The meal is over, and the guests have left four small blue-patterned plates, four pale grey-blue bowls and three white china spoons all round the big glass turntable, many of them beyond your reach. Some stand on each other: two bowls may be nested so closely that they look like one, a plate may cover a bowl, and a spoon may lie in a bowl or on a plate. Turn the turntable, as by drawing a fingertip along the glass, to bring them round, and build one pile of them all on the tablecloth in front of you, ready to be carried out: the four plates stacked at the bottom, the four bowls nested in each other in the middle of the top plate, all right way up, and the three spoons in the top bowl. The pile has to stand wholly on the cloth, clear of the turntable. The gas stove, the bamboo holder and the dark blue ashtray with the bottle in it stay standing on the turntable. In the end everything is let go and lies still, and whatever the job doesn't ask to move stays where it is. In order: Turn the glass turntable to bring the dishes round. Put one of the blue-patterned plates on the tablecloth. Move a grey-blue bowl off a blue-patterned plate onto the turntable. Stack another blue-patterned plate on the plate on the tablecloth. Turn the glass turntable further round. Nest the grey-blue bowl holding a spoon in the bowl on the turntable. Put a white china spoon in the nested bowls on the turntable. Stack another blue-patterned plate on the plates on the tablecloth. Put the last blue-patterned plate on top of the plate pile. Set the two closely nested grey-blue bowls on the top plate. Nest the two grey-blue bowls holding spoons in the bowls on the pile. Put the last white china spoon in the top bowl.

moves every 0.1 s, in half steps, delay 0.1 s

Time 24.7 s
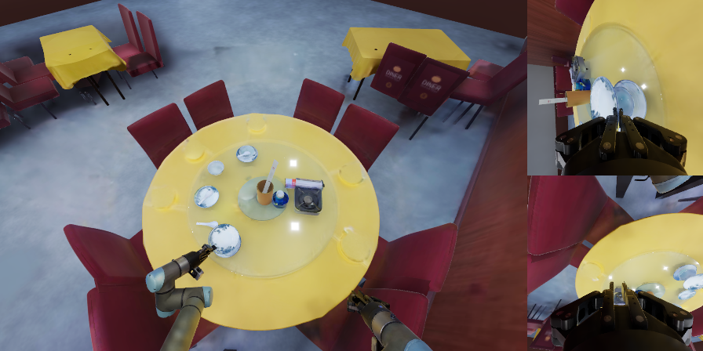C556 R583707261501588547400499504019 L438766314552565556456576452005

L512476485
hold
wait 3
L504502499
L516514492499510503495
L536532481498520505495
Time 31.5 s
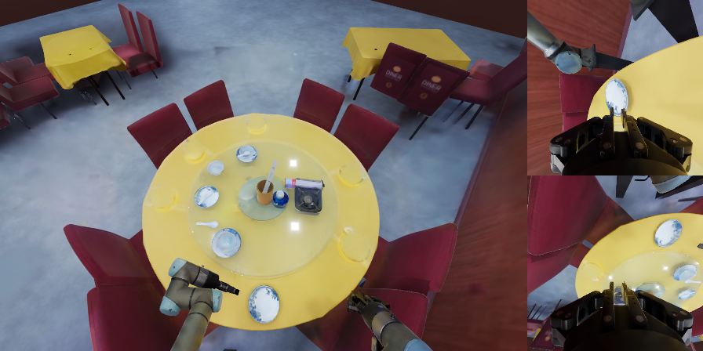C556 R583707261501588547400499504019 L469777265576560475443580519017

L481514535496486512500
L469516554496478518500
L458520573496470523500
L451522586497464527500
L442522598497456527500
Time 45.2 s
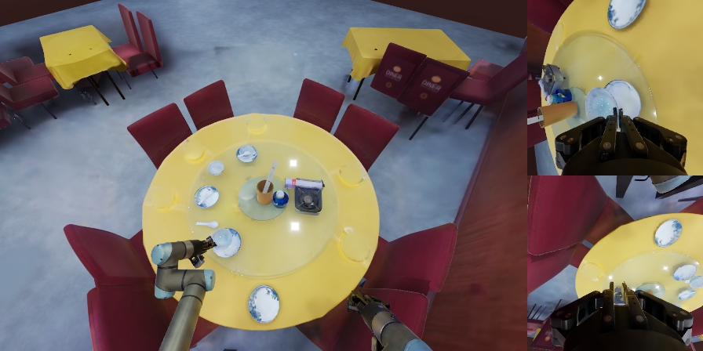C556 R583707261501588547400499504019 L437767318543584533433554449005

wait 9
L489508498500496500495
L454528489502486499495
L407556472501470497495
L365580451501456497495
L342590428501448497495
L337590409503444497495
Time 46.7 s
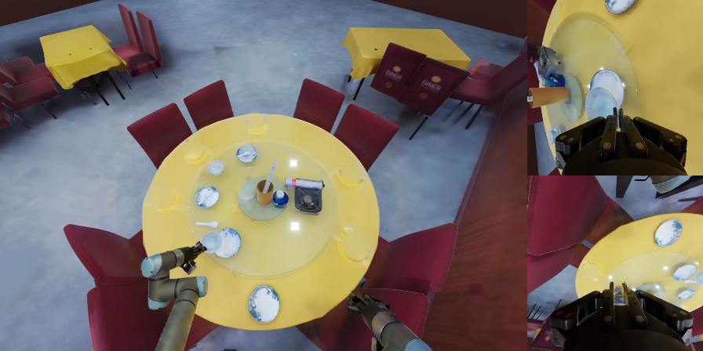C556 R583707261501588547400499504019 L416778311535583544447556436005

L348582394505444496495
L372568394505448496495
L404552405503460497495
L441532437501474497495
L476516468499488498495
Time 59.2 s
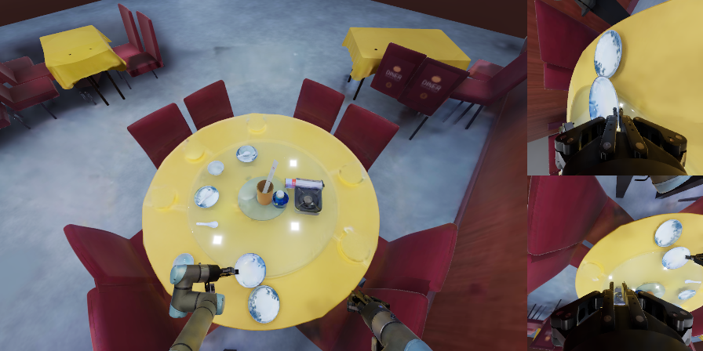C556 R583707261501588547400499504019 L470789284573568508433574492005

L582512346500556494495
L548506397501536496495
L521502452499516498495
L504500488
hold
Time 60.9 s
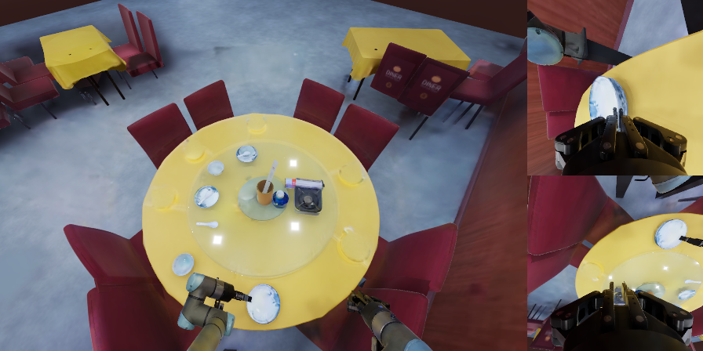C556 R583707261501588547400499504019 L484795259574565483436576515005

L499508498
L502506499
L502506499
L501508497
L499508498
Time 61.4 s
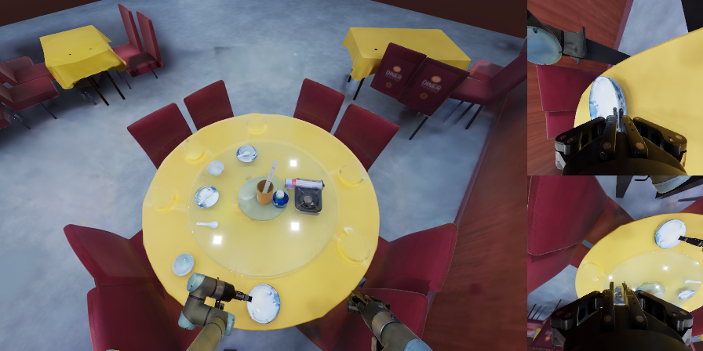C556 R583707261501588547400499504019 L484796259574565483436576515005

L499508498
L500508500
L500508500
L500508500
L499506498
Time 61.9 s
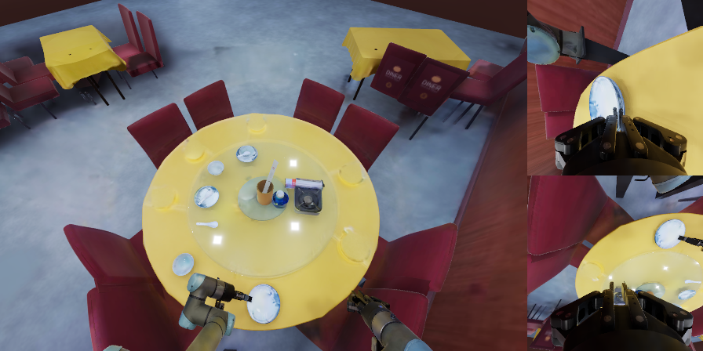C556 R583707261501588547400499504019 L484798259574565483436576515005

L499504498
hold
hold
hold
L499502498501500502514
L500500500501500502512
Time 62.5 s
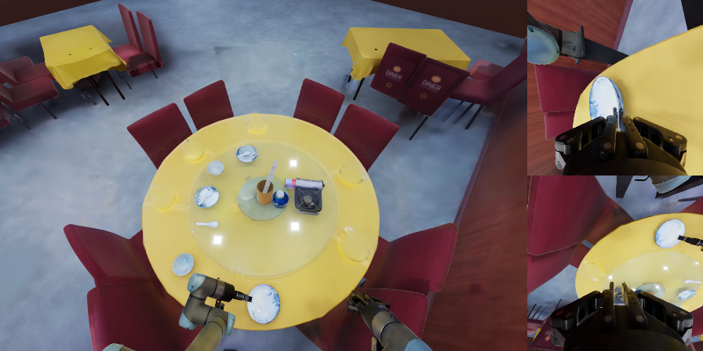C556 R583707261501588547400499504019 L484798259574565483436576515005

L502502499504500516512
L502504499507500530500
L502504499510500539500
L499504498508500540500
L501504497508500540500
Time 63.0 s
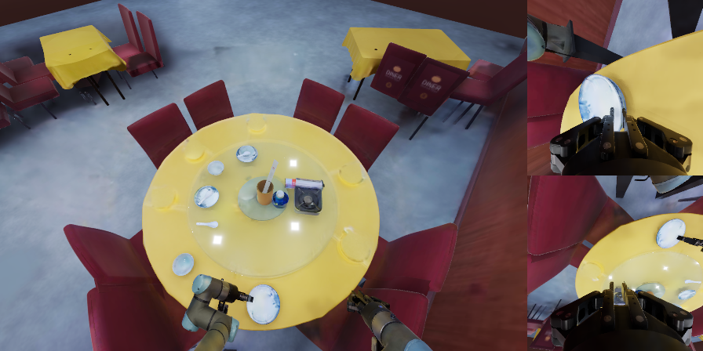C556 R583707261501588547400499504019 L485799259559580487422560518017

L501504497509500542500
L502504499509500542500
L500502500509500542500
L502502499508500540500
L502502499510500539500
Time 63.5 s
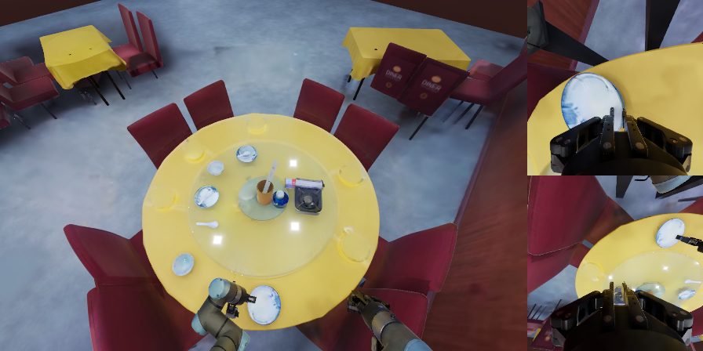C556 R583707261501588547400499504019 L485799259530595493407531522017

L498486501507500525500
L492468501502500512500
L467432508
L445408514
L428392518
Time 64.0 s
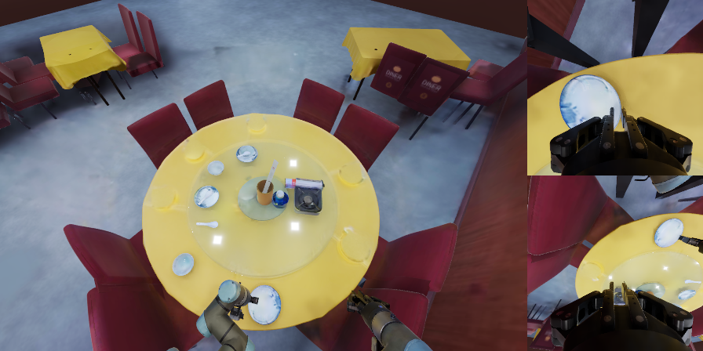C556 R583707261501588547400499504019 L480790260519598495405520522017

L428392518
L455432512
L481468505
hold
hold
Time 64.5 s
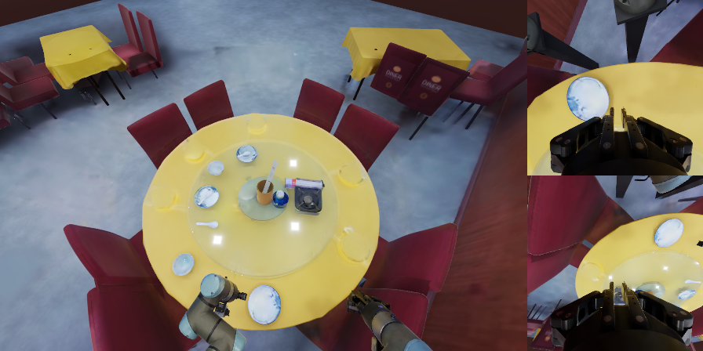C556 R583707261501588547400499504019 L471776262520598495405520522017

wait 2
L506498511501498497500
L515490541502490495500
L529480590502480489500
L534472641503468484500
L534474686503462478500
L523482721504454475500
L504496750505452473500
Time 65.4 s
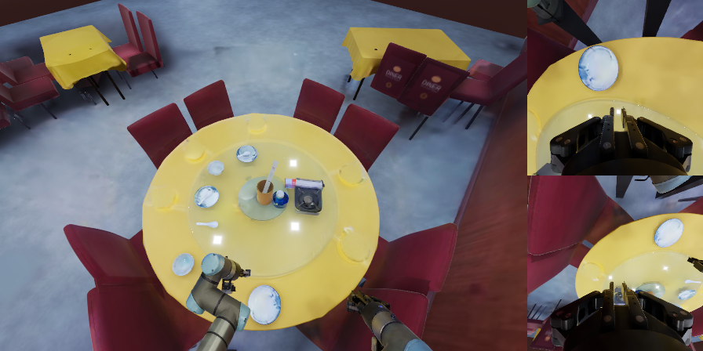C556 R583707261501588547400499504019 L477772289531595502405531503017

L478514766506448470500
L448534772506450470500
L420552764508450469500
L395568743508454469500
L379578710507458472500
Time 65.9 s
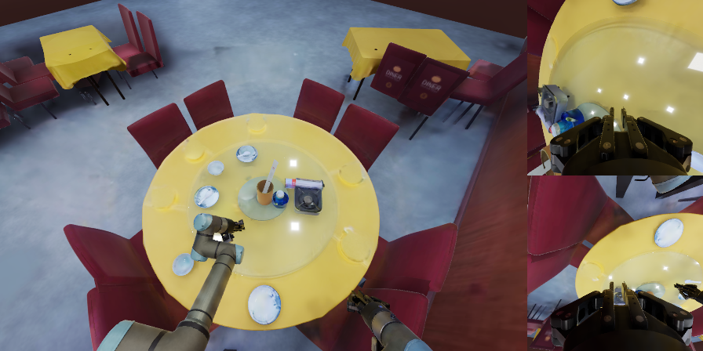C556 R583707261501588547400499504019 L468778348547585523420552471017

L376582673506464476500
L387576633506470481500
L407564594505478485500
L439542554503486490500
L472518523502494495500
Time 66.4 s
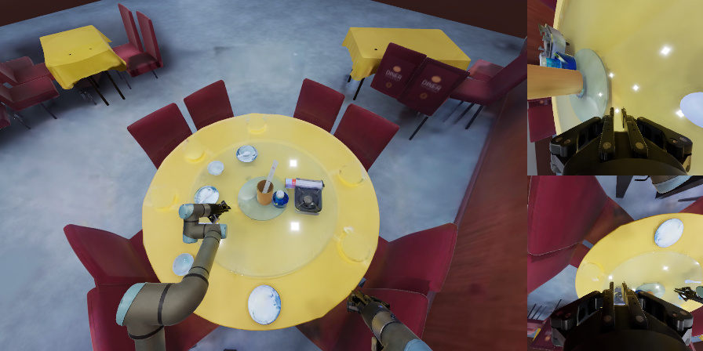C556 R583707261501588547400499504019 L442795382553575540440566455017

L494504507
L499500503
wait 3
L498504501
L498506501
L500506500
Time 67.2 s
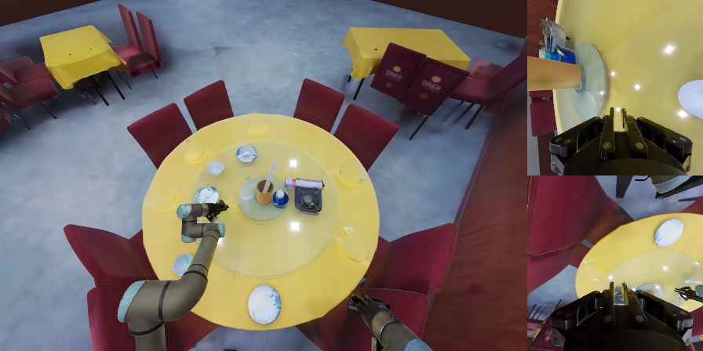C556 R583707261501588547400499504019 L441795383554574540441567455017

L500506500
L500504500
L500506500
L500506500
L500500500
hold
L500498500
L500496500
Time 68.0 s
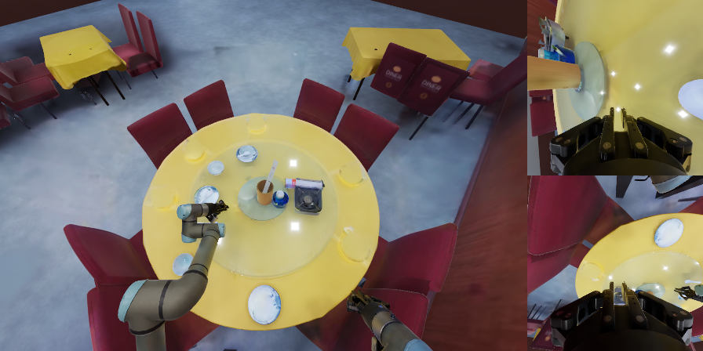C556 R583707261501588547400499504019 L441796383554574540441567455017

L501494502
L500494500
L501494502
hold
L500498500
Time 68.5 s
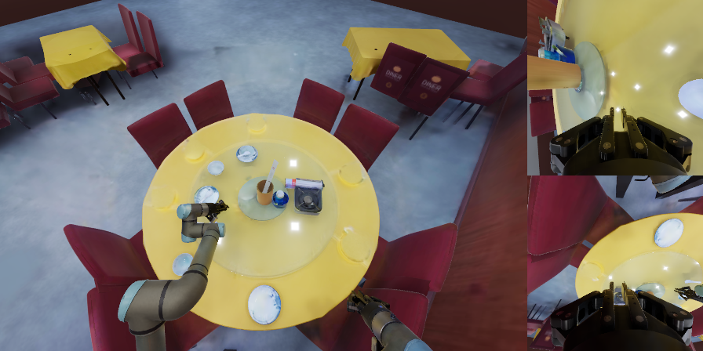C556 R583707261501588547400499504019 L441796383554574540441567455017

L501502497
L503504497
L504506494501498502500
L506504493
L507504489500494500500
L508504486500494500500
L509504484498492501500
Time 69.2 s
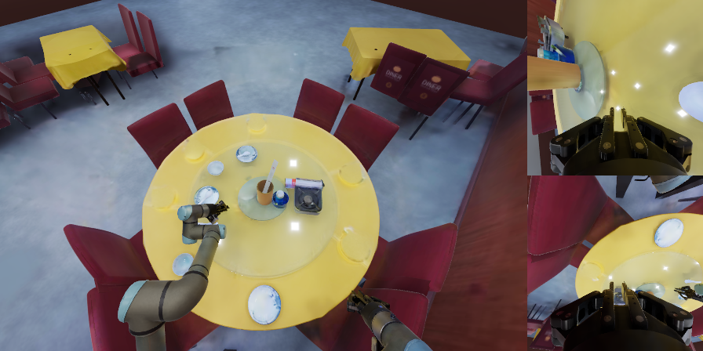C556 R583707261501588547400499504019 L442796382552574542442567455017

L510504481498492501500
L511504479498490501500
L513502476500490500500
L513504476498490501500
L514502476498488501500
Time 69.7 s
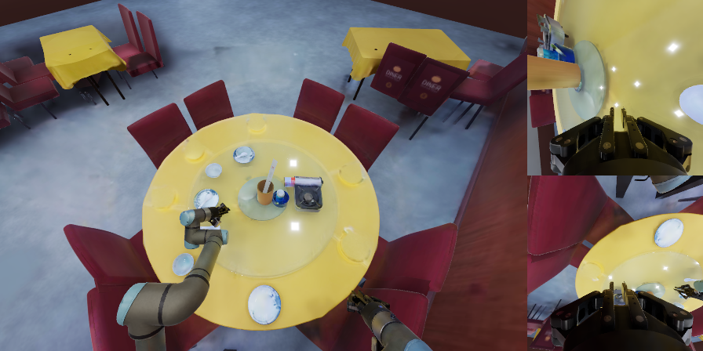C556 R583707261501588547400499504019 L444796378549574546445567450017

L514504476498488501500
L516502473500488500500
L516502473500488500500
L518502472500486500500
L518502472498486501500
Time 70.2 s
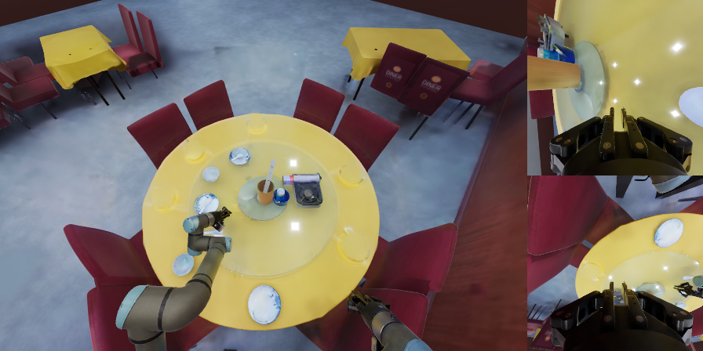C556 R583707261501588547400499504019 L447796372544574551451567445017

L516502475500488500500
L518502474498486501500
L519502476500486500500
L519502476498486501500
L520502478500488500500
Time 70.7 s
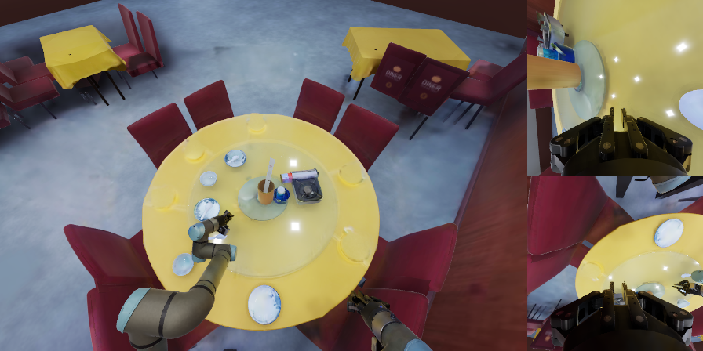C556 R583707261501588547400499504019 L451796368538574555456567440017

L521502475500486500500
L521502477500488500500
L521502477497488499500
L523502477497486499500
L521502477500486500500
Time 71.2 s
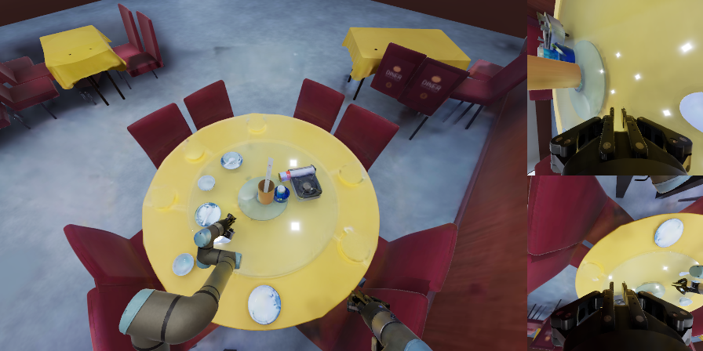C556 R583707261501588547400499504019 L455796363533574558463567436017

L521502477500486500500
L522502479500488500500
L520502480498488501500
L525502480498488501500
L525502480498486501500
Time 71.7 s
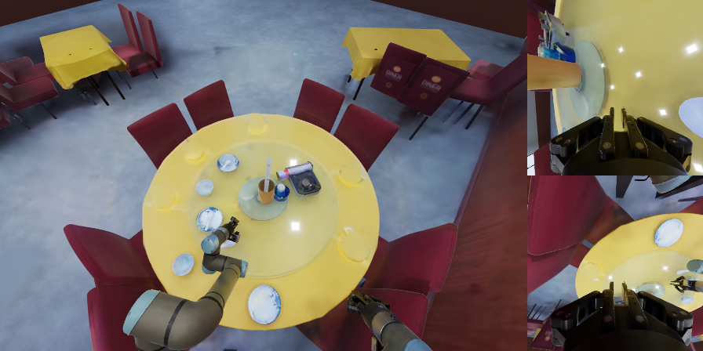C556 R583707261501588547400499504019 L460796358526574562470567432017

L523502481500486500500
L523502481500488500500
L525502480500486500500
L525502480500488500500
L525502482500486500500
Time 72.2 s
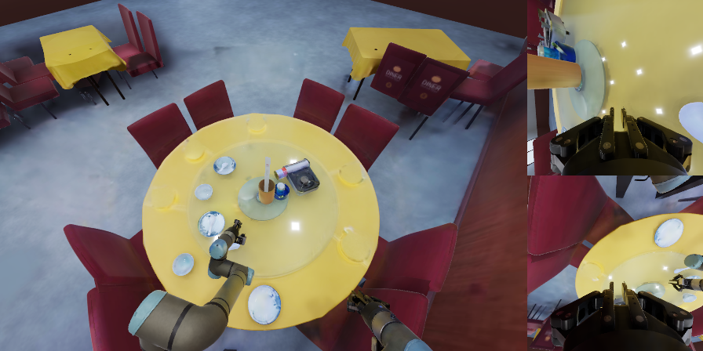C556 R583707261501588547400499504019 L465796355519574565478567429017

L525502482498488501500
L524502485498486501500
L526502484498488501500
L528502483500486500500
L526502484500488500500
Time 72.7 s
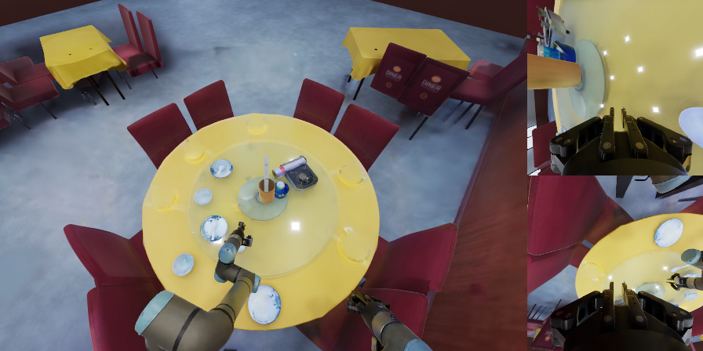C556 R583707261501588547400499504019 L471796352512574566485567427017

L527500486500488500500
L527500486500486500500
L525500487498486501500
L527500488500486500500
L527502488500488500500
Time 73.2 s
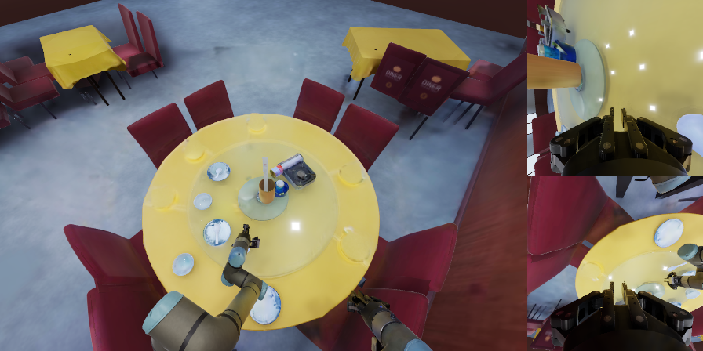C556 R583707261501588547400499504019 L476796349506574567493567426017

L528500490500488500500
L526502490498488501500
L531502491498486501500
L529502492500488500500
L529502492500488500500
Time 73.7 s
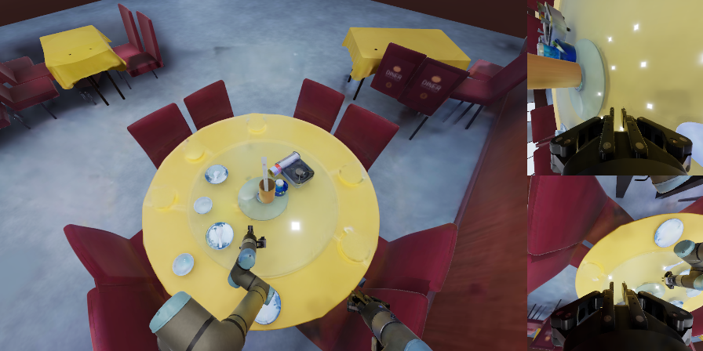C556 R583707261501588547400499504019 L483796347498574567501567426017

L529502492500488500500
L529502492500486500500
L530502493500486500500
L530502493498486501500
L528502496498488501500
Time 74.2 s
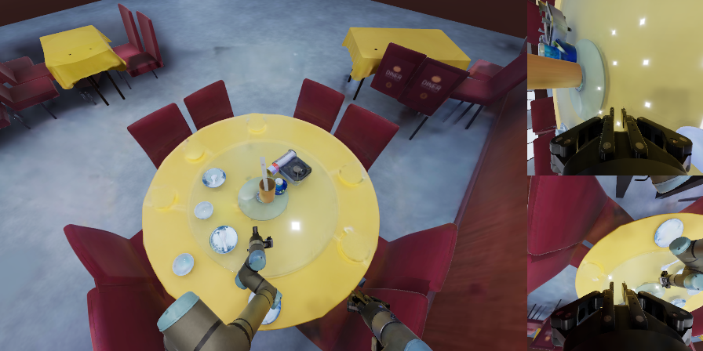C556 R583707261501588547400499504019 L489796346491574567509567427017

L530502495500488500500
L530502495500488500500
L528502496500486500500
L528502496498488501500
L531502497500486500500
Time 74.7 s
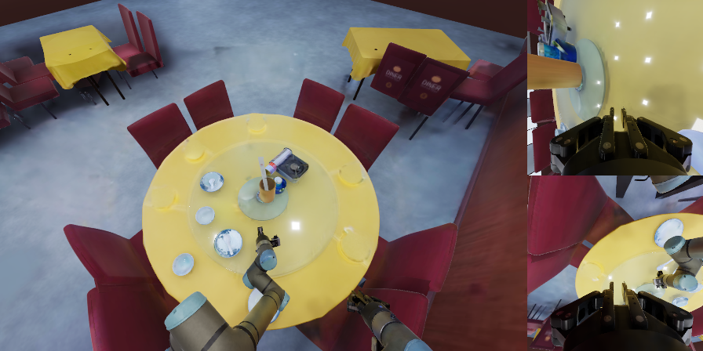C556 R583707261501588547400499504019 L495796345485574565515567428017

L529502498500488500500
L530502500500486500500
L530502500500486500500
L528502500500486500500
L530504500500488500500
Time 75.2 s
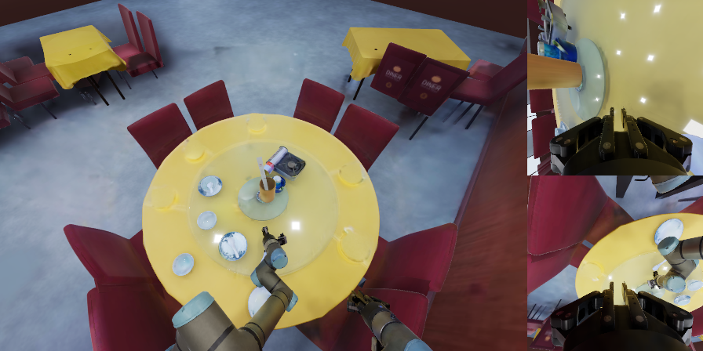C556 R583707261501588547400499504019 L501796345478574564523567430017

L530504502498488501500
L529502502498488501500
L529502502500488500500
L530502502500486500500
L529504502500486500500
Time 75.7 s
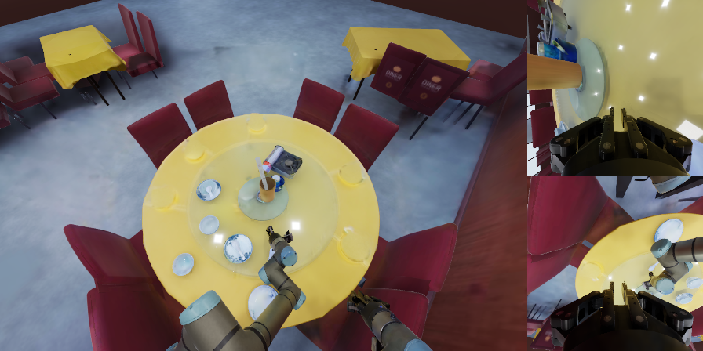C556 R583707261501588547400499504019 L508796346471574561531567433017

L529504504498486501500
L529504504500488500500
L527502505500488500500
L527502505500488500500
L530504506498486501500
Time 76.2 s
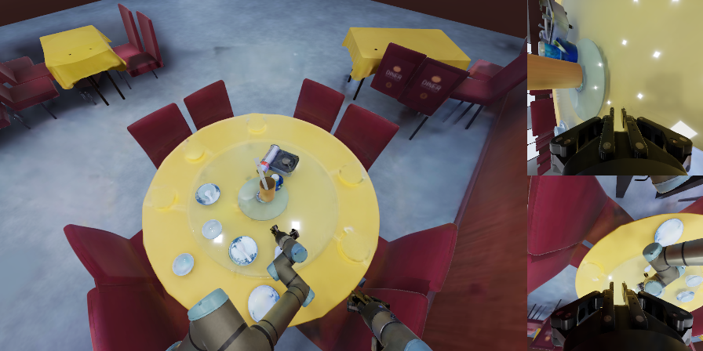C556 R583707261501588547400499504019 L514796347466574558537567436017

L528504507500488500500
L521466505500490500500
L514430503500494500500
L510388503
L505374502
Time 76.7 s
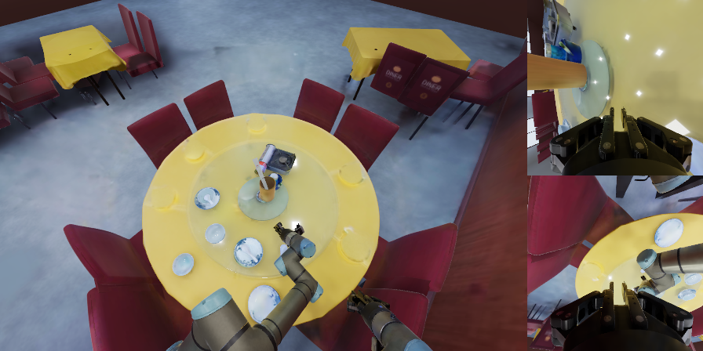C556 R583707261501588547400499504019 L518789349461574554542567439017

L503414501
L501460502
hold
hold
hold
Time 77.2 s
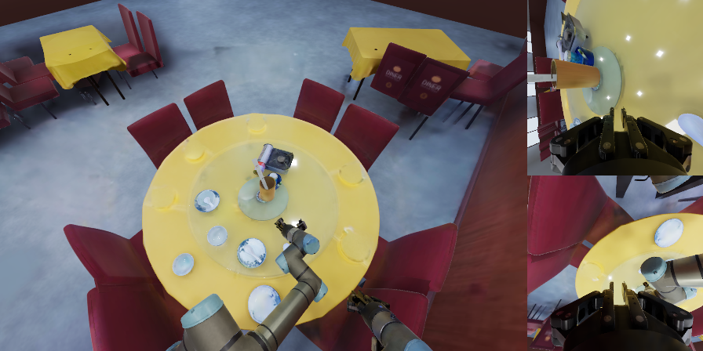C556 R583707261501588547400499504019 L519776349461574555542567439017

hold
hold
hold
hold
hold
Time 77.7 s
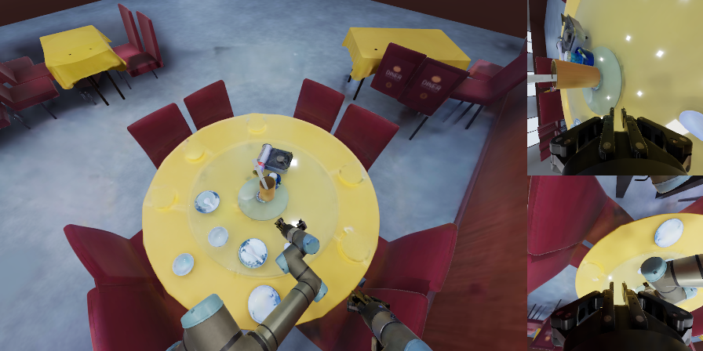C556 R583707261501588547400499504019 L519776349461574555542567439017

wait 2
L496500501
L483500506496504499500
L464498513493506498500
L446496520489512498500
L430492525488514496500
L417488530485520495500
